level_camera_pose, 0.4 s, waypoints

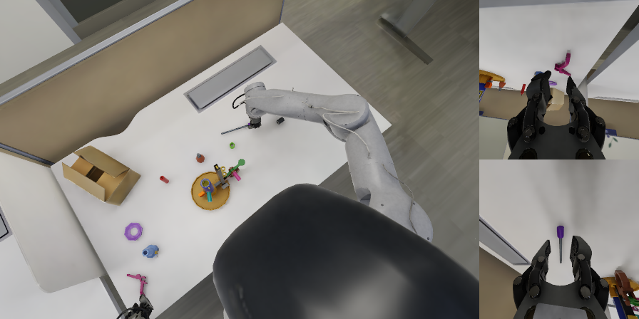R 59 955 480, -2 99 16, 32 15 -94, 39. L -347 929 -242, -17 89 42, -83 10 -55, 27. Camera 1007, 0 95 30, 100 0 0
R515739370498599516532515406039 L413732189483589542417510445027

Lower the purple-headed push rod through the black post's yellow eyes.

R515739370498599516532515406040 L412737188479591537414501449026
